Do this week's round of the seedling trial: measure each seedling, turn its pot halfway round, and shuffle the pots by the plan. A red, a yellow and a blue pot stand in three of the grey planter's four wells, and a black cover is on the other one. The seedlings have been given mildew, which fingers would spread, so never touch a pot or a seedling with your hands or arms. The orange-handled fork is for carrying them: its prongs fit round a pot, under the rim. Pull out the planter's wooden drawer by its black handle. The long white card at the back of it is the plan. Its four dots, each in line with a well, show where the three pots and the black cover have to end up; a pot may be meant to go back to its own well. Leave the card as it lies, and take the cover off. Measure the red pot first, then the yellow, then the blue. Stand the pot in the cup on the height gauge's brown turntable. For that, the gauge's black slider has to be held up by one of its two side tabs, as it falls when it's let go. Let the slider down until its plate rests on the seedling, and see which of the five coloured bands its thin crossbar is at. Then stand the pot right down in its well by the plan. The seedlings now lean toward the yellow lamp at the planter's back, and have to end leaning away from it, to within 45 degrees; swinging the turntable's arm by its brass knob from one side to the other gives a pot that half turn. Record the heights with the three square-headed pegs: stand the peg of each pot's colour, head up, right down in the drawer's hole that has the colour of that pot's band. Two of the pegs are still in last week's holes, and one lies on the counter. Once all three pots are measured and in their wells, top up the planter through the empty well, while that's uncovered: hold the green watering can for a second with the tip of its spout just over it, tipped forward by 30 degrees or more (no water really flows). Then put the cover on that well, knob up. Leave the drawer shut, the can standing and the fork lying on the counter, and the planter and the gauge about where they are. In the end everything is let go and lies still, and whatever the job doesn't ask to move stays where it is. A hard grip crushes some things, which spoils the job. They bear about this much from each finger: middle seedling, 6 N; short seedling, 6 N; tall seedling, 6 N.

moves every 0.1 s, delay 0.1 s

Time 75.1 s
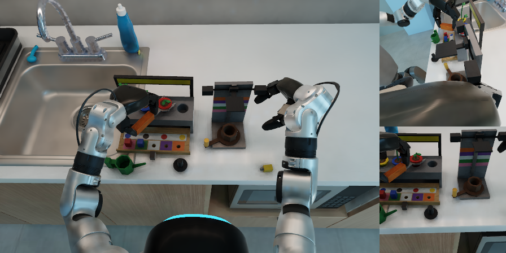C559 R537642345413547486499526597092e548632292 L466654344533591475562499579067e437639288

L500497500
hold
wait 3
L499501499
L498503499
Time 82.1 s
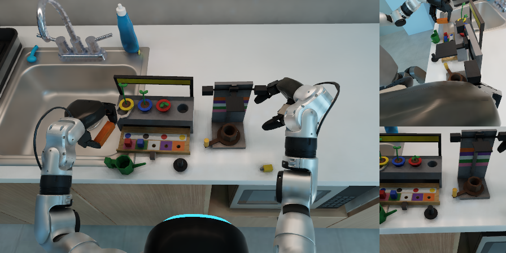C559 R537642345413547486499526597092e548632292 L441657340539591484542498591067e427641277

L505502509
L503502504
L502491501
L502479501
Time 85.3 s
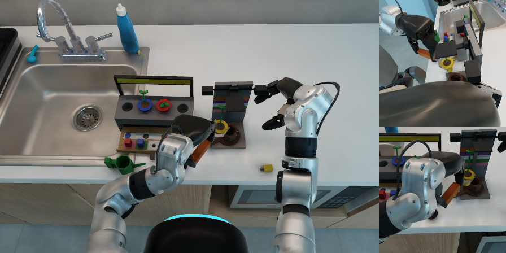C559 R537642345413547486499526597092e548632292 L505655324537590475558499581067e455646292

L514500506
L514500506
L512499505
L511499504
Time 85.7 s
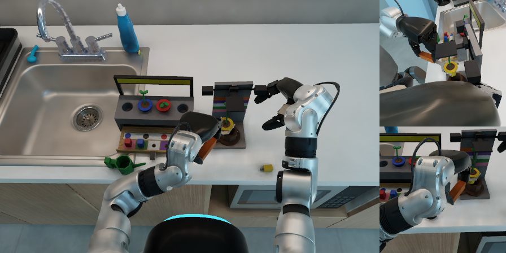C559 R537642345413547486499526597092e548632292 L509655326537590477557498582067e459645293

L511499502
L512500502
L512500502
L509499501
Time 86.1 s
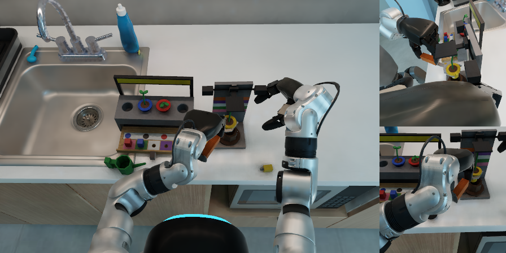C559 R537642345413547486499526597092e548632292 L511655327537590477557498582067e461645294

L506499500
L504499499
L504498498
L505498498
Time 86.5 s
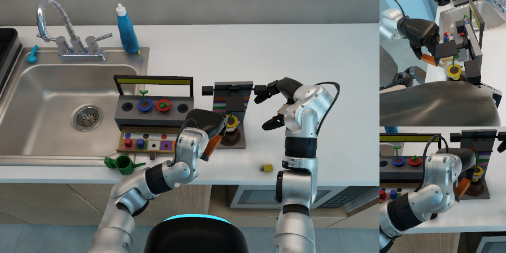C559 R537642345413547486499526597092e548632292 L512656328537590477556498583067e462645294

L505498498
L503499499
hold
hold
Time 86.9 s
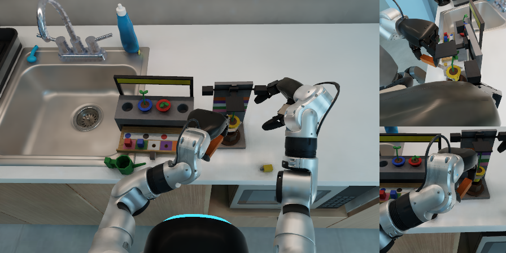C559 R537642345413547486499526597092e548632292 L513655327536590477558498582067e462644294

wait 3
L499501500
L498502500
L497502500
L497503500
L498502500
L499502500
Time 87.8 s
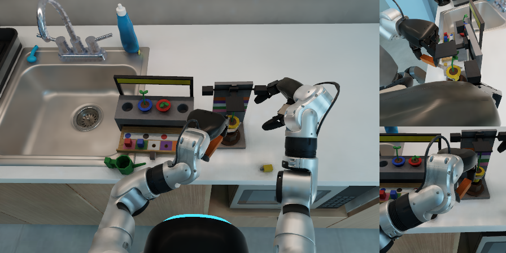C559 R537642345413547486499526597092e548632292 L512656327536590477558498581067e462645294

hold
hold
L499501500
L499501500
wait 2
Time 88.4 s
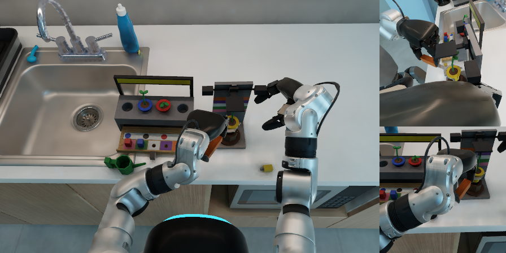C559 R537642345413547486499526597092e548632292 L512656327536590477558498582067e461645293

hold
hold
L501504500
L502508499
L502512499
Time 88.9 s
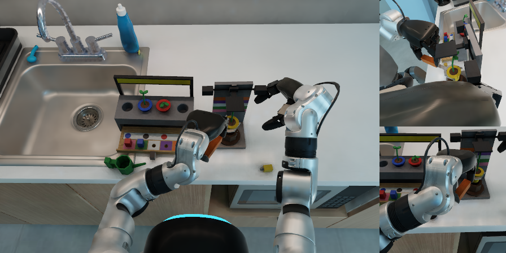C559 R537642345413547486499526597092e548632292 L512657327537590477558497582067e461646293

L501513500499500501490
L501511500
L501510500
L501510499
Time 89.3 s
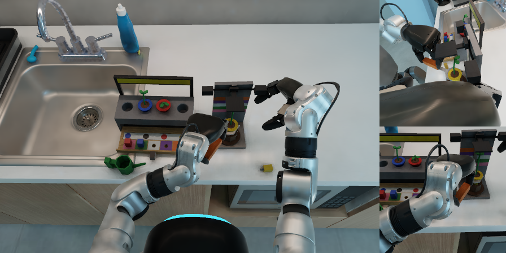C559 R537642345413547486499526597092e548632292 L512661327536590477557498582067e461648292

L501510499
L501510499
L501510499
L501508498
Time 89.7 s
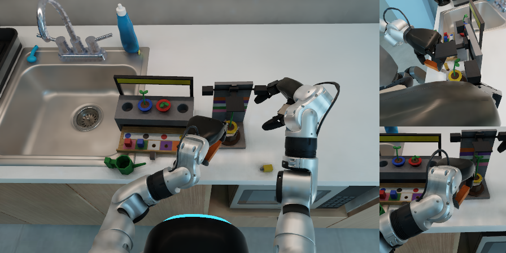C559 R537642345413547486499526597092e548632292 L512664327536590477557497582067e461649291

L501505498
L501503498
L501502498
L501502498
L501502499
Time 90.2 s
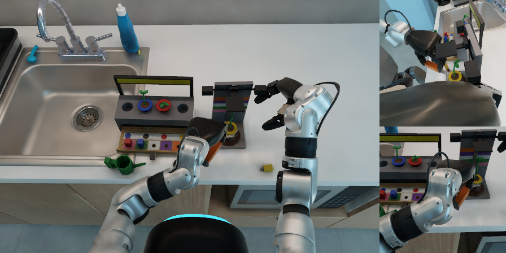C559 R537642345413547486499526597092e548632292 L512664327536590477558498582067e461650291

hold
hold
hold
hold
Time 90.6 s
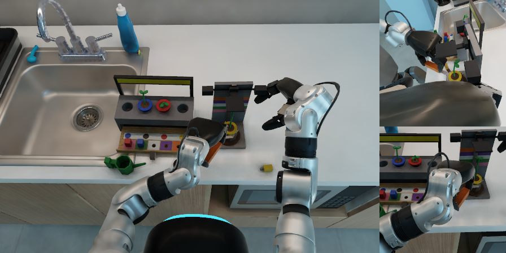C559 R537642345413547486499526597092e548632292 L512665327536590476557499582067e461650290

L497500495
L493500490
L492499486
L491499485
R499512500 L486497482
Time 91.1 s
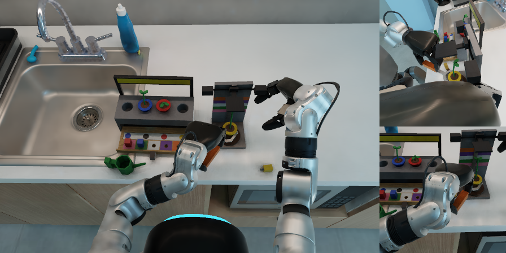C559 R537642345413547486499526597092e548633292 L510665323536590475559499581067e458651289

R499525500 L480494479
R499528500 L472487486
R498521500 L468480494
R498515501 L468478500
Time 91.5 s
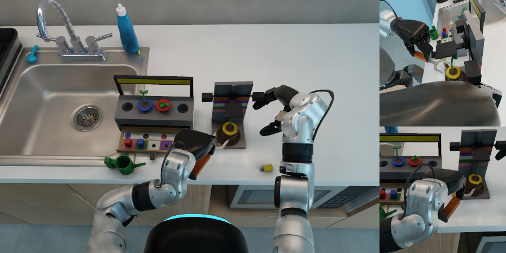C559 R537650345413547487499526596092e548637291 L501662319535591476557499582067e450650288

R498513500 L468479503
R499511500 L469482506
R499510500 L471484508
R500508500 L477486508
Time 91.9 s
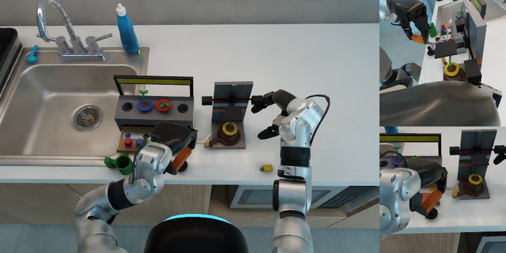C559 R537653345413547487499525597092e547639290 L490656320535590476557500582067e442647286

R500506499 L486491505
R500504499 L488493505
R499503499 L488495506
R499502500 L486495507
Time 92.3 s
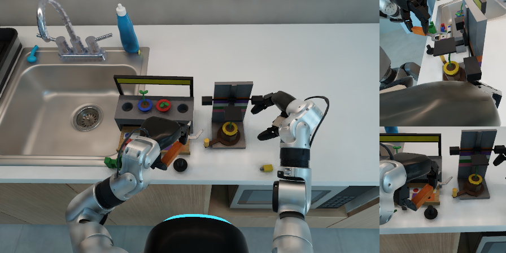C559 R537654345413547487499526597092e547639290 L486653322536590476558499581067e438646285

R499502500 L488496506
L490496505
L490496505
L490496505
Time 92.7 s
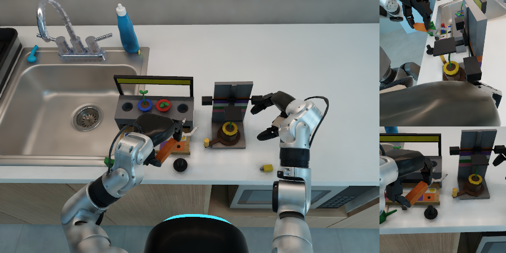C559 R537655345413547486499526597092e547640290 L483652323536590476559499581067e436645284

L489496505
L492497504
L495498503
L497499502
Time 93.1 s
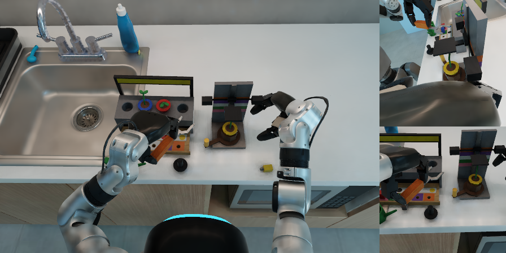C559 R537655345413547486499526597092e547640290 L481651324536590476559499581067e435644283

L497499501
L497499501
L497499501
L498499501
hold
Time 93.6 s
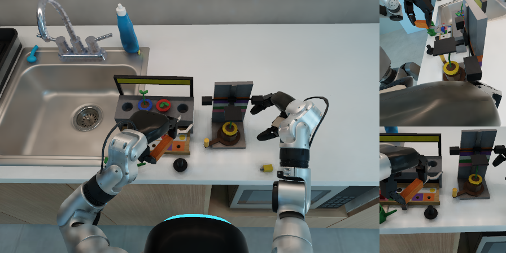C559 R537655345413547486499526597092e547640290 L480651324536590476558498581067e435644283

hold
hold
R511498495499502499500
R522496490498504498500
R514500478499507497500
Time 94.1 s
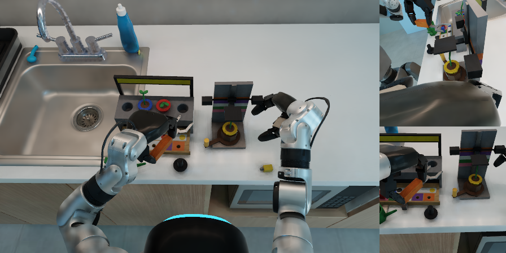C559 R541655342413547488501528596092e549643287 L480651324536590476558498582067e435644283

R499505469501509496500
R489505468503509495500
R481501471508506497500
R477503472511502500500
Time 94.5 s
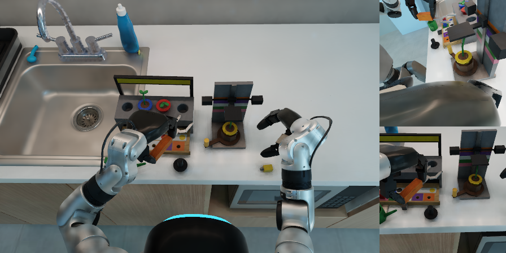C559 R538658332414550494509526596092e550651280 L480651324536590476558498582067e435644283

R474505471514500502500
R473504472516499503500
R472504474517498503500e488525468
R475504478515497502500e489520470
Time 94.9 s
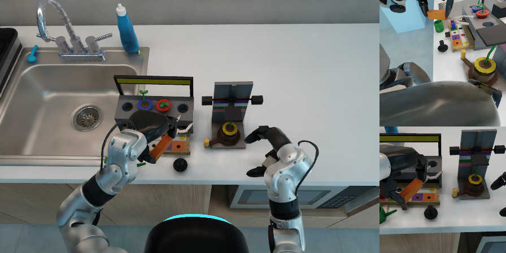C559 R528661322412547500507511599092e546661270 L480651324536590476558498582067e435644283

R470505484515494502500
R463507488515492502500
R466506492514492501500
R469505506511491497500
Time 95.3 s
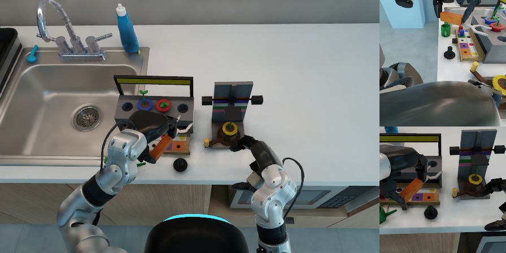C559 R518664317410544503500495600092e540666263 L480651324536590476558498582067e435644283

R470505518508490495500
R468508525506490493500
R470510527504490493500
R472510529503490492500
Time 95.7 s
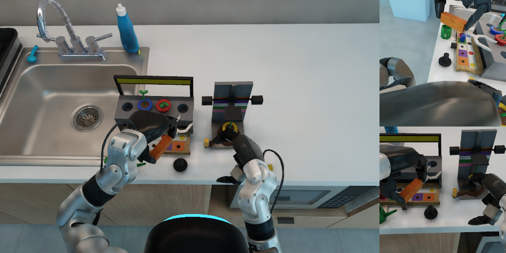C559 R508665325413550498489485598092e536665266 L480651324536590476558498582067e435644283

R478509524501492493500
R487516513500495496500
R493522505
R497521500
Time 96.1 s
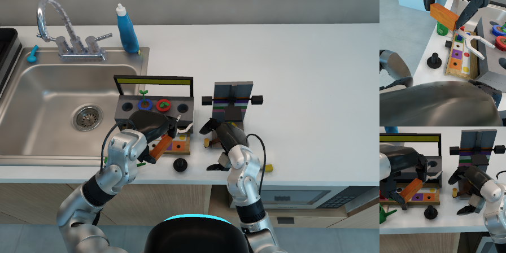C559 R503669332417555493481484597092e534663270 L480651324536590476558498582067e435644283

R499517499
R503509493498498498500
R506503489497495495500
R508499486495491492500
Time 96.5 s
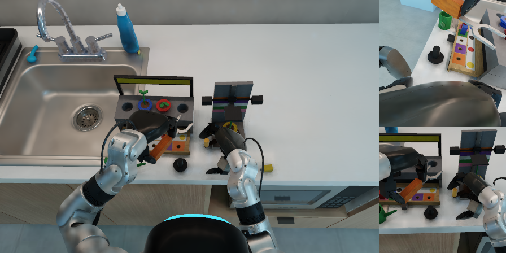C559 R504673330418557490478486597092e535664269 L480651324536590476558498582066e435644283

R508497486493488490500
R510497487492486487500
R511497487492485487500
R515499484494485485500
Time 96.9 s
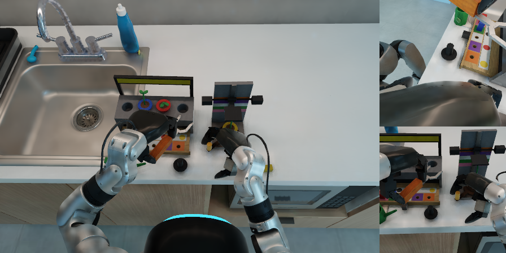C559 R508672326430566473462498593092e541662271 L480651324536590476558498582066e435644283

R517500481496485485500
R521500479501487485500
R524499479504488486500
R528500482505492488500
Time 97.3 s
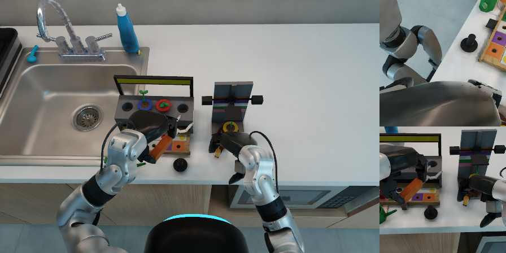C559 R516672319448577463449507586092e549660270 L480651324536590476558498582066e435644283

R530499486505495490500
R533499493504502495500
R535498498503507498500
R535498505501512503500
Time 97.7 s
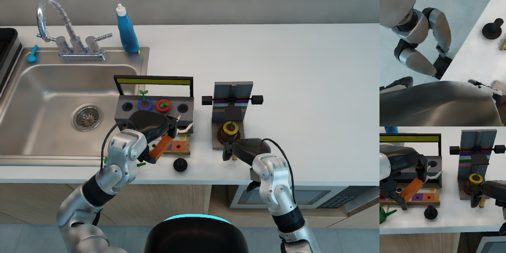C559 R526673316456583465448509585092e556659265 L480651324536590476558498582066e435644283

R536497509499516506500e513494492
R532497515498516508500e510493500
R527498516498514508500
R520498516498511507500
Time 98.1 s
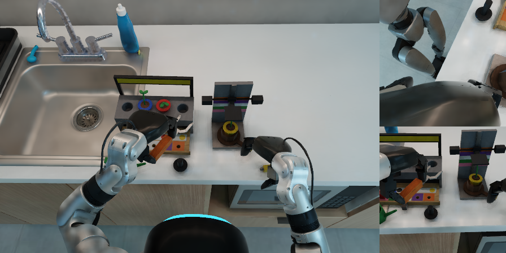C559 R536672320446579471461507592092e559657264 L480651324536590476558498582066e435644283

R516498515499508505500
R512498514500506503500
R510499512500505502500
R508499510500504502500
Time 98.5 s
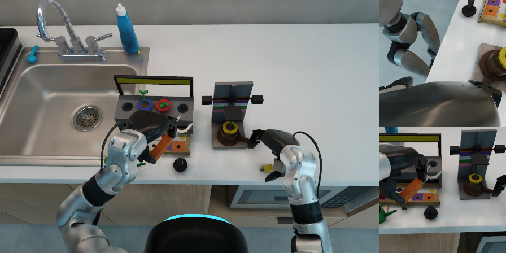C559 R539672325441576474467506594092e559656267 L480651324536590476558498582066e435644283

R506499507500503502500
R505499507500503501500
R505499508500503501500
R505499509500503501500
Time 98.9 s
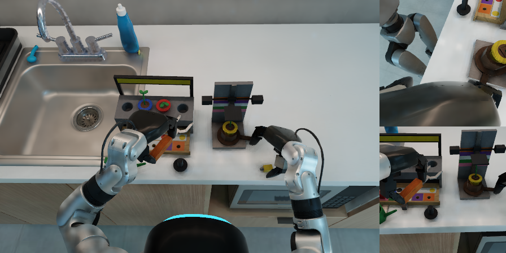C559 R540671327439575475469506595092e559655269 L480651324536590476558498582066e435644283

R504500506
R503500503
R502499501
R501499501
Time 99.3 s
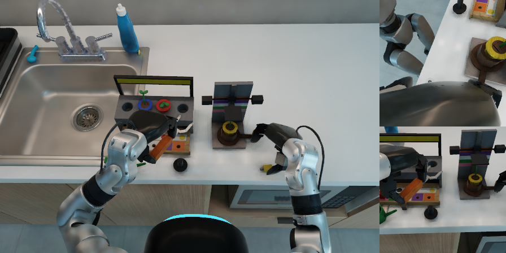C559 R541672328439575476470506595092e558654270 L480651324536590476558498582066e435644283

R501498501
R501498501
R502499501
R502499501
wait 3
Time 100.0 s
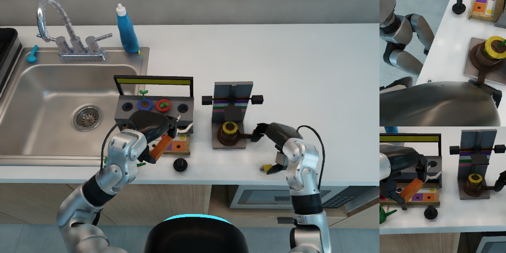C559 R541671329438575476471506595092e559654270 L480651324536590476558498582066e435644283

hold
R504493493500501501500
R508487485
R508479495496505505500
R505475510493509509500
R502477522489513513500
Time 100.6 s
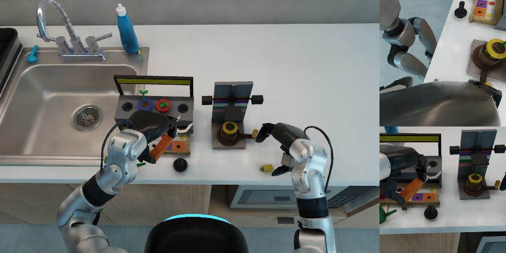C559 R543663330432570478476507597092e559651273 L480651324536590476558498582066e435644283

R502484524487515513500
R501487525487515513500
R500489524487514513500
R498490524487513512500
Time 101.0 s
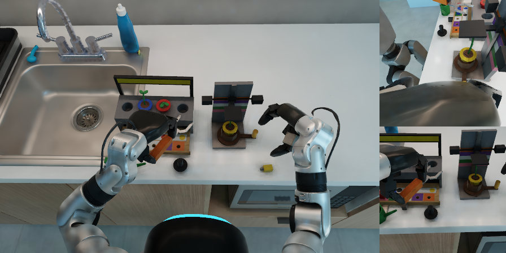C559 R543656339419556483490516598092e556643283 L480651324536590476558498582066e435644283

R495491524487513512500
R487500516490509508500
R481509507494505503500
R485503501497502499500 L513499501500508500490
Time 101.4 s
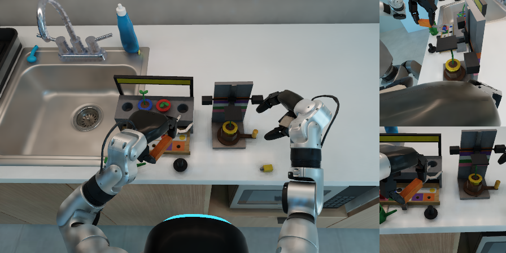C559 R538654345412545486497525597092e552637289 L480651324536590476558498581066e436644284

R494491500 L526498501500515500490
R500482500 L533508501499519500490
R501480500 L529517501499517501490
R501483500 L524521501499514501490
